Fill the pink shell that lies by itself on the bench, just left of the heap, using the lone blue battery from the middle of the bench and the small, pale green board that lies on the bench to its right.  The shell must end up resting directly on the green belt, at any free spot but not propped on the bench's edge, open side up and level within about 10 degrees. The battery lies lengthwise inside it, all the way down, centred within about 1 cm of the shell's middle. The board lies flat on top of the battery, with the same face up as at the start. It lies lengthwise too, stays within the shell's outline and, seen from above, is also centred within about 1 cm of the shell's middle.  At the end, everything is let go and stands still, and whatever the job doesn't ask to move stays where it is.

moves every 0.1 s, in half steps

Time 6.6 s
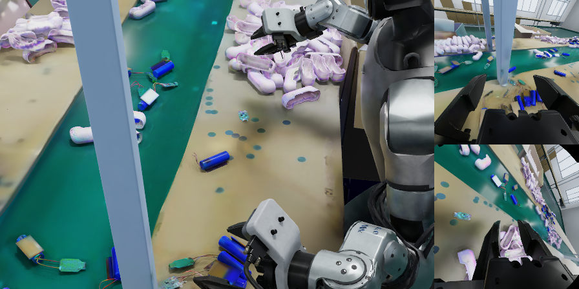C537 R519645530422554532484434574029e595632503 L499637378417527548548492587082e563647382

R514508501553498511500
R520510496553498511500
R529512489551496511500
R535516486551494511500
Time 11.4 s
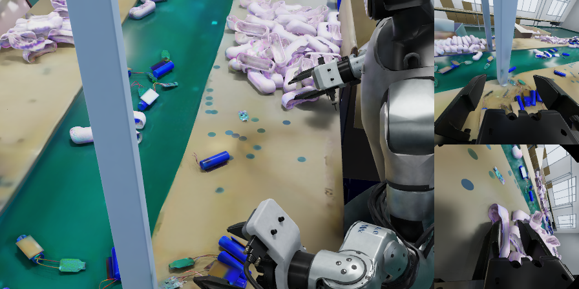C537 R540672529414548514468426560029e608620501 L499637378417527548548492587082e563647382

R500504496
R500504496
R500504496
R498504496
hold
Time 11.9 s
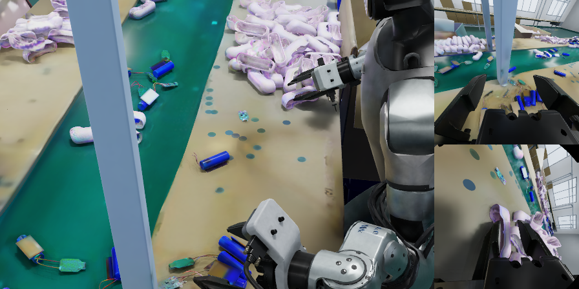C537 R540672528414549513467426559029e608621501 L499637378417527548548492587082e563647382

hold
hold
hold
R500500500500500500491
R500500500500500500491
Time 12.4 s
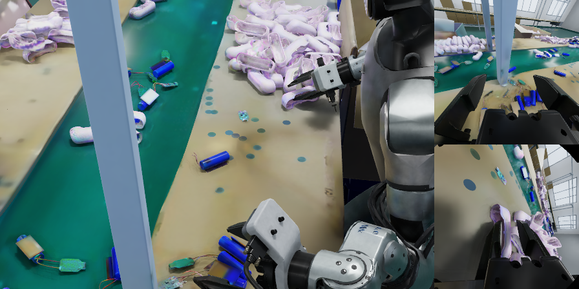C537 R540672528414549513467426559023e608621501 L499637378417527548548492587082e563647382

R500500500500500500484
R500500500500500500486
R500500500500500500489
R500500500500500500493
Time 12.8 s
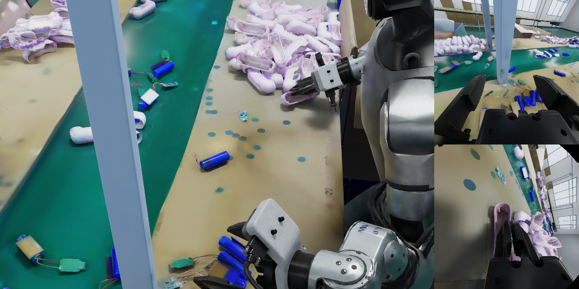C537 R540672528414549513467426559002e608621501 L499637378417527548548492587082e563647382

hold
hold
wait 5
R490464485485500495499
R479428468471502493499
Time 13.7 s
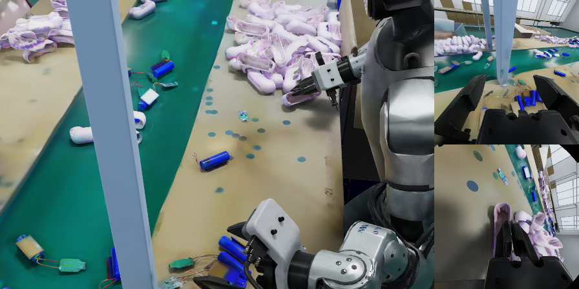C537 R540671527416553511464430562002e609619501 L499637378417527548548492587082e563647382

R460414462459500494499
R446424461455498497499
R446446467455496493499
R448454467455498491499
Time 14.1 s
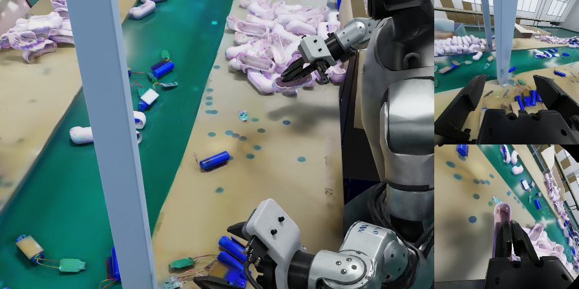C537 R532659521419558495459449576002e608612506 L499637378417527548548492587082e563647382

R444462466454502487499
R440468462456506482499
R434480461463512478499
R433488459469516477499
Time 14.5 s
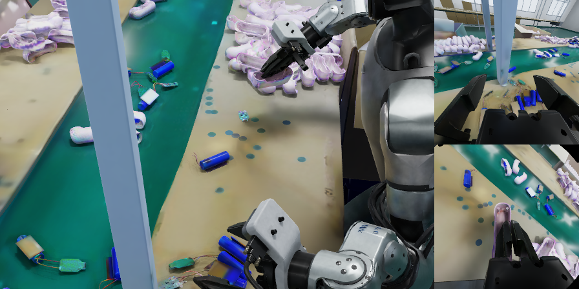C537 R520654514424564484458471586002e599610513 L499637378417527548548492587082e563647382

R446498463478516478499
R448508465482518480499
R444514468488520479499
R438518464488522479499
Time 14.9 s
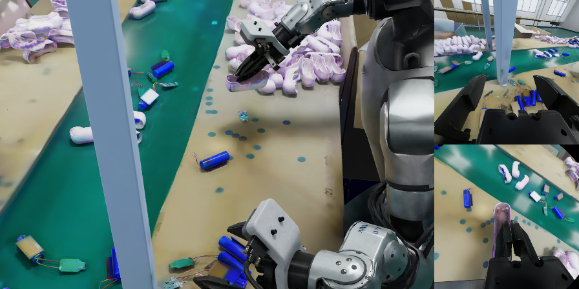C537 R509653508428567484463482591002e586611518 L499637378417527548548492587082e563647382

R466520479492516481499
R468528481496514482499
R454526479499516486499
R428518469497516492499
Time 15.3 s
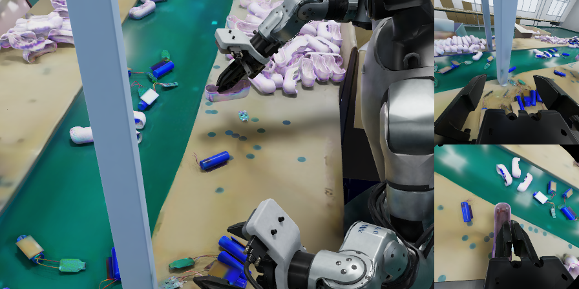C537 R498656502432573488472489595002e571617517 L499637378417527548548492587082e563647382

R458520484499512490499
R459520490501512494499
R444518486502512498499
R423514476502512502499
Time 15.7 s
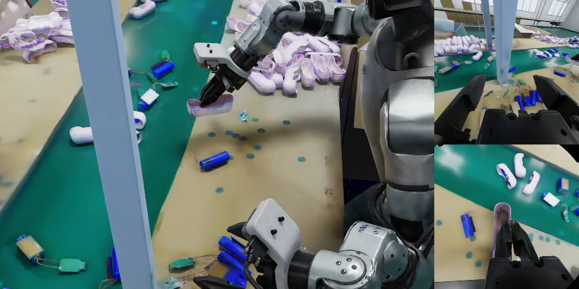C537 R490661497435576490477494597002e560623513 L499637378417527548548492587082e563647382

R449512493504508500499
R447512495504508502499
R436512487501506506499
R417512473499506508499
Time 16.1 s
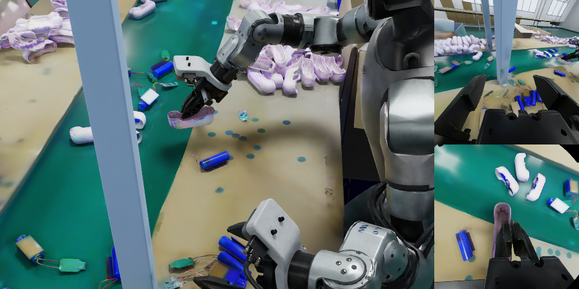C537 R481666493436577492481494598002e551625507 L499637378417527548548492587082e563647382

R439502490501506508499
R444510484498506504499
R444510480494506505499
R437508472492506505499
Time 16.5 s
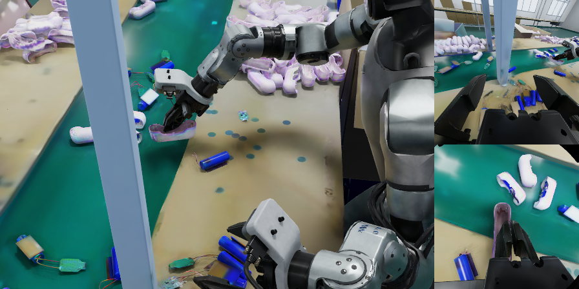C537 R473671489436577492486498599002e543626500 L499637378417527548548492587082e563647382

R446506484495506507499
R461498492499504506499
R472500497501500506499
R477498496503498508499
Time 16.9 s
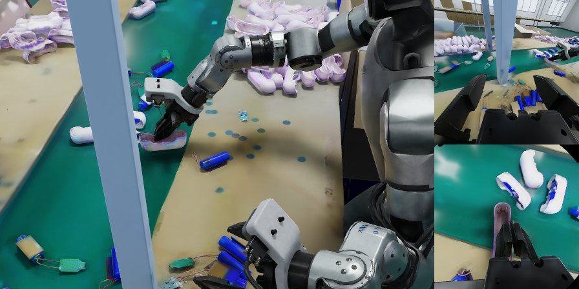C537 R469675488437577492489501599002e539626495 L499637378417527548548492587082e563647382

R477500496503496508499
R477494494503496508499
R482496498505498506499
R479492496503496508499
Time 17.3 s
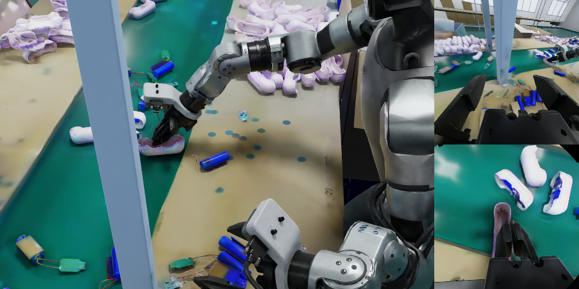C537 R468677488436576492489501599002e539626494 L499637378417527548548492587082e563647382

R483496496503496506499
R487500495504496504499
R491502493
R495500494
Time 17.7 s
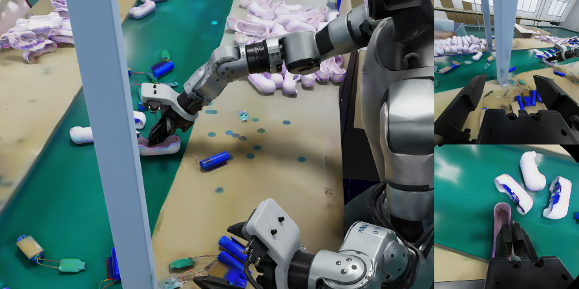C537 R466678488433574492489501599002e538626493 L499637378417527548548492587082e563647382

R499500494
R499500494
R499500494
R499500494
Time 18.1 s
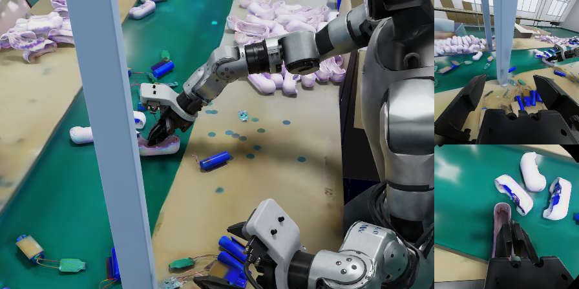C537 R465678488433574492488500599002e537626492 L499637378417527548548492587082e563647382

R501500494
R502500496
R501500494
R499500494
R500500496
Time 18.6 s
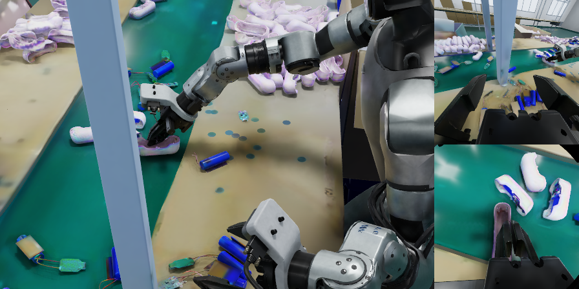C537 R465677488433574493488499599002e537626492 L499637378417527548548492587082e563647382

R500500496
R500500496
hold
hold
R500500496498500500514
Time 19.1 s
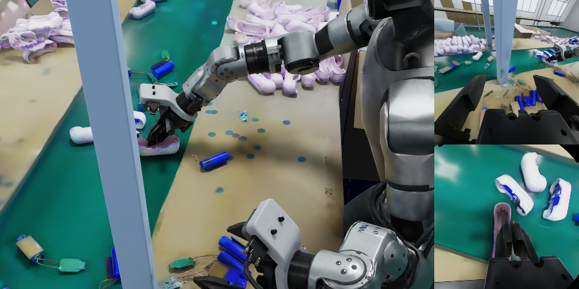C537 R465678487434575493488499599003e537626492 L499637378417527548548492587082e563647382

R500500498498500500510
R498498498498500502505
R488484505501502508500
R488484505501502506500
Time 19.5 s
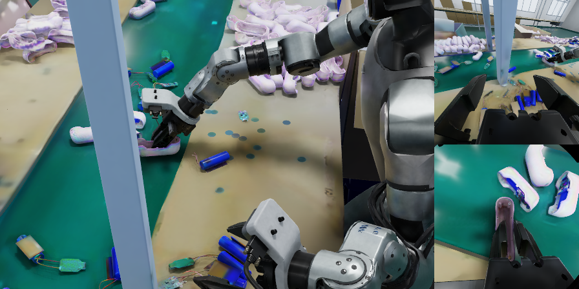C537 R467680487436576491487500599011e537626492 L499637378417527548548492587082e563647382

R490488503
R494486505
R496482502
R500472498
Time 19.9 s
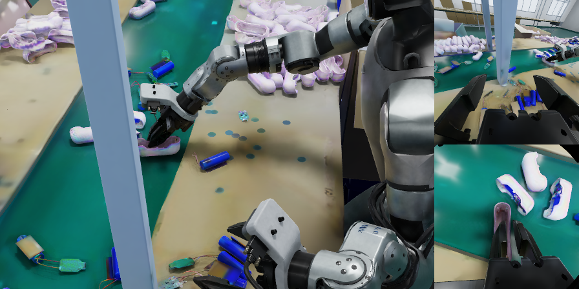C537 R466677487434575492487499599011e537626493 L499637378417527548548492587082e563647382

R506468497
R504476496
R503490494
R504500498
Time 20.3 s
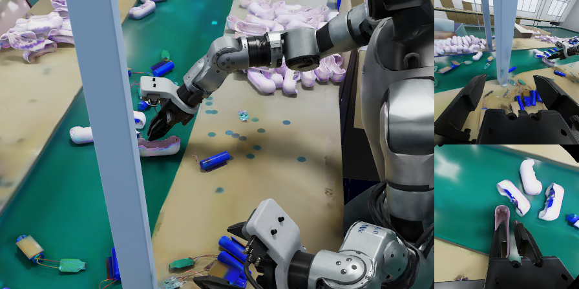C537 R466673487434575492487499599011e538625494 L499637378417527548548492587082e563647382

hold
hold
hold
hold
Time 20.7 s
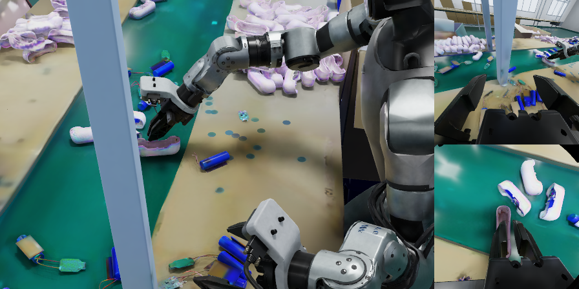C537 R466673487434575492487500599011e539625495 L499637378417527548548492587082e563647382

hold
R526472495500484504531
R551440491501468506531
R570438481499460508518
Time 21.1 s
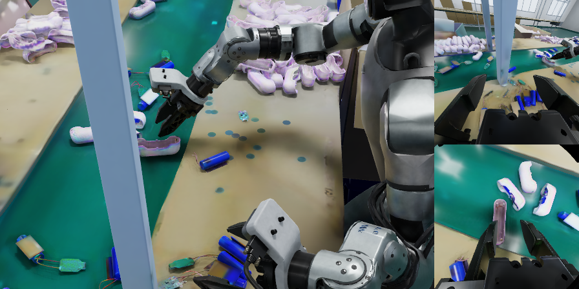C537 R472668489434574487478498598040e544626501 L499637378417527548548492587082e563647382

R571452450495456509500
R560474460495466507500
R557478468498474504500
R565488465498478498500
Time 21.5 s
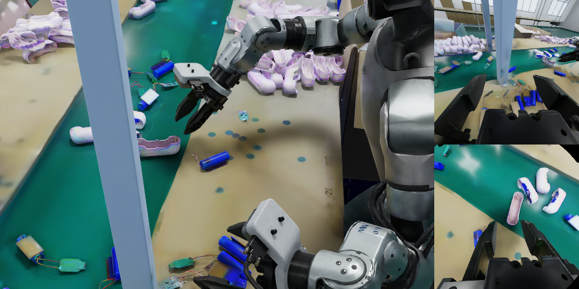C537 R484664483437573473459498591041e553626508 L499637378417527548548492587082e563647382

R569494469498480496500
R550494477498486498500
R536500482498490500500
R533508485500492498500
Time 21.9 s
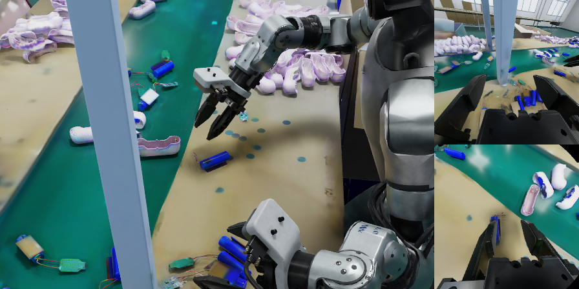C537 R494665479442574467451500587041e559626511 L499637378417527548548492587082e563647382

R531512491500494498500
R525510491500494498500
R519508494
R515506494500496500500
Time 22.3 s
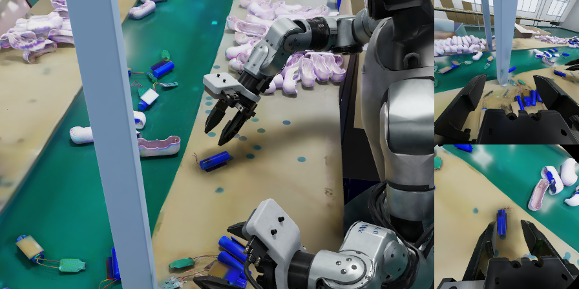C537 R498666477444575465447501585041e561627511 L499637378417527548548492587082e563647382

R514508497
R512508499502498500500
R512506499502498500500
R512508499
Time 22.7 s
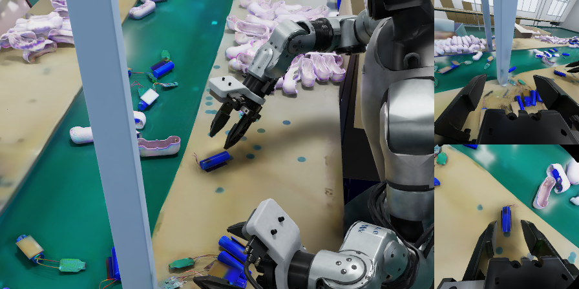C537 R501667475446575463445502584041e563627511 L499637378417527548548492587082e563647382

R508506501500498500500
R504504504
R500502504
R499502506
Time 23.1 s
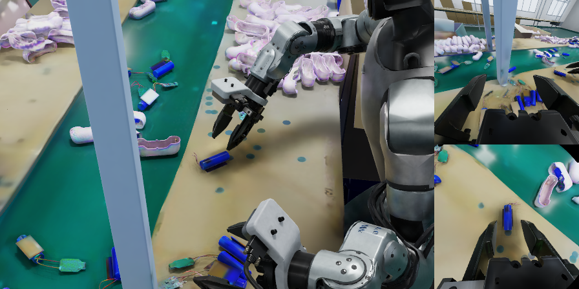C537 R502668475446575463445502583041e564627512 L499637378417527548548492587082e563647382

R499502506
R499502506
R499502506
R498502504
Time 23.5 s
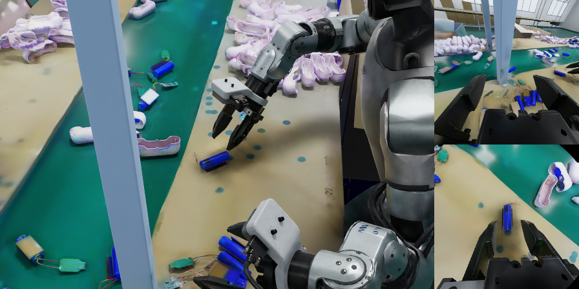C537 R502668475446575463445501583041e564627512 L499637378417527548548492587082e563647382

hold
hold
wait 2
R493512495
R487524489
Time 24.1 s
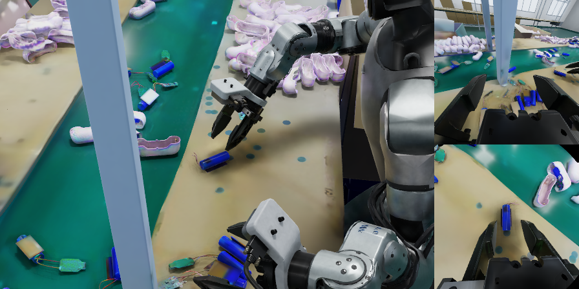C537 R501669476445575463446501584041e564628511 L499637378417527548548492587082e563647382

R484530486
R487526487
R489520491
R491516493
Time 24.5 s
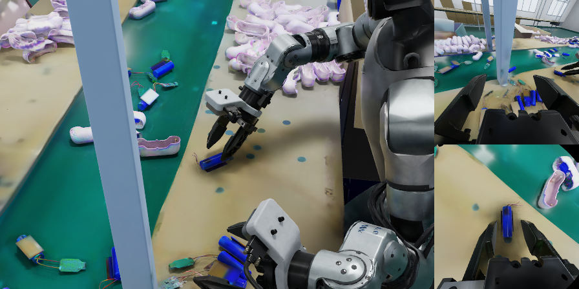C537 R499673474445575464446501584041e562630509 L499637378417527548548492587082e563647382

R493514491
R493512491500496500500
R493512491
R493512491
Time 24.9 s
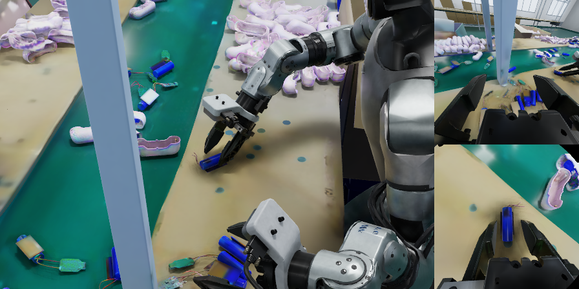C537 R498676473446576463445501584041e561631508 L499637378417527548548492587082e563647382

R495508490
R495502494
R497498494
R499498494
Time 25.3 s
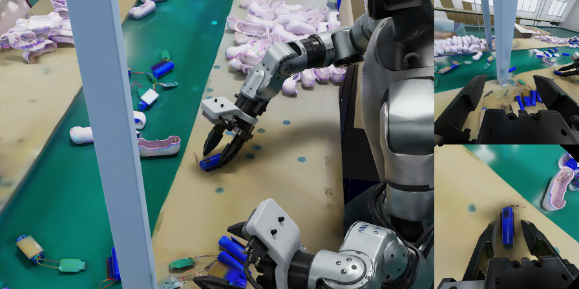C537 R497677473446576463445501584041e560631507 L499637378417527548548492587082e563647382

R499498494
R499498494
R499496494
R500498496
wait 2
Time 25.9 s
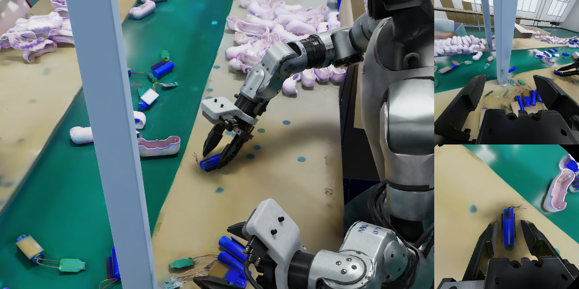C537 R497677472446575463444501583041e560631507 L499637378417527548548492587082e563647382

hold
R500500500502500500493
R500500500500500500493
R500500500500500500486
R500500500500500500486
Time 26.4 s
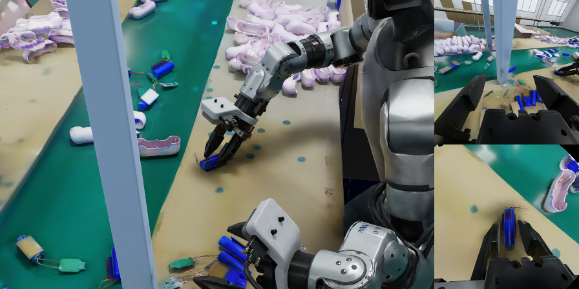C537 R497676472446576463444501583027e560631507 L499637378417527548548492587082e563647382

R500500502500500500486
R500500502500500500486
R500500502500500500488
R500500502500500500489
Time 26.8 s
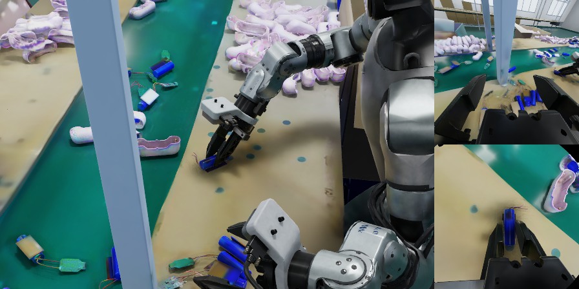C537 R497676472446576463444501583018e560631507 L499637378417527548548492587082e563647382

R500500502500500500493
R500500502500500500493
R500500500500502500493
hold
hold
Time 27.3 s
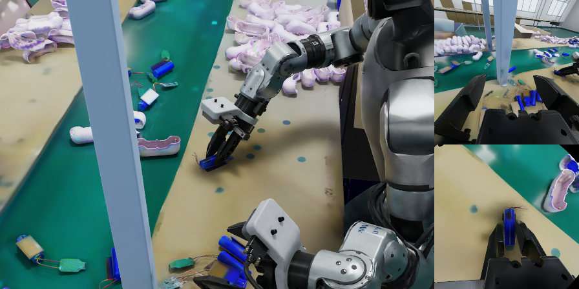C537 R497676472446575463444501583018e560631507 L499637378417527548548492587082e563647382

hold
R491466507494512503490
R482432516490526503490
R463426526488534501490
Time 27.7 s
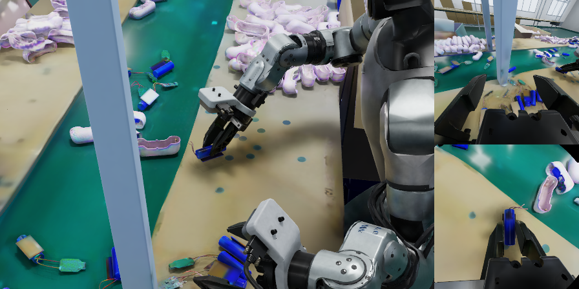C537 R495670474441574467452502588018e559631507 L499637378417527548548492587082e563647382

R451442531490534497490
R457464529492526497490
R455486533499528494490
R451496531503528494490
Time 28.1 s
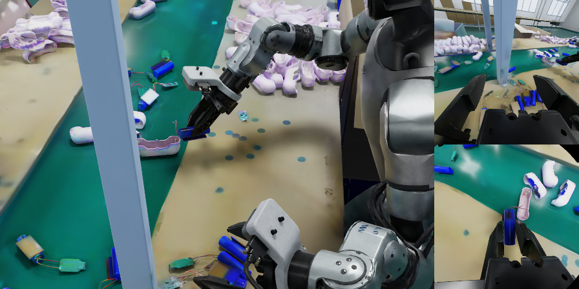C537 R486663479437573475468505595018e553631504 L499637378417527548548492587082e563647382

R449496527506526495490
R461508528508522495490
R466514524508518497490
R469512515506514497490
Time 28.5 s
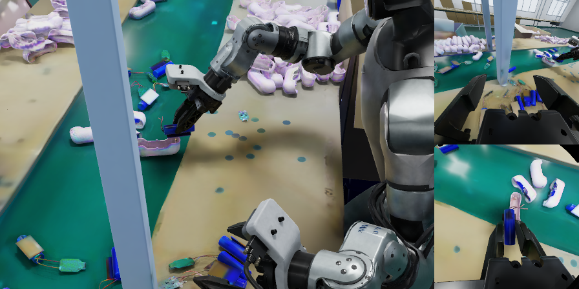C537 R479665482436576485480503598018e547630500 L499637378417527548548492587082e563647382

R471508511504510500490
R477506508504508502490
R481504506504508502490
R480502504504506502490
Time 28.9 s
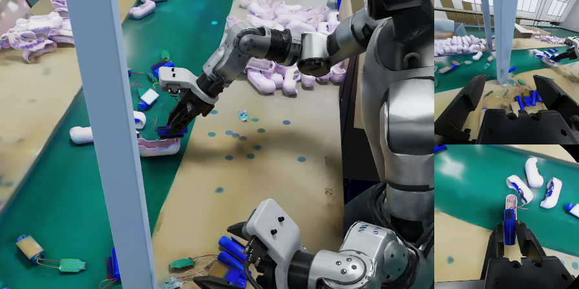C537 R476667484436576489486502599018e545630498 L499637378417527548548492587082e563647382

R480500504502506502490
R481500506502506502490
R484500502
R488496501
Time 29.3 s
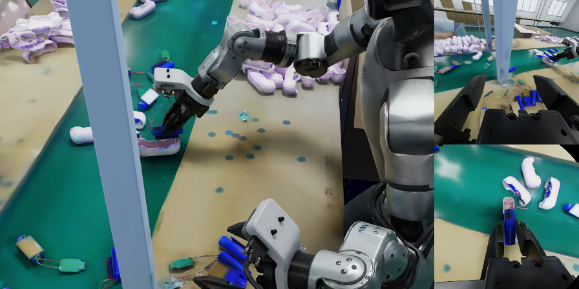C537 R474668485436577492490502599018e543630497 L499637378417527548548492587082e563647382

R492494499
R493492495
R494492497
R493494495
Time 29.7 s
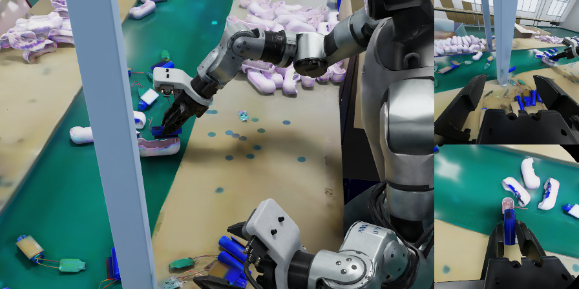C537 R473667485436576492490502599018e543629497 L499637378417527548548492587082e563647382

R496496496
R498498500
R498498500
hold
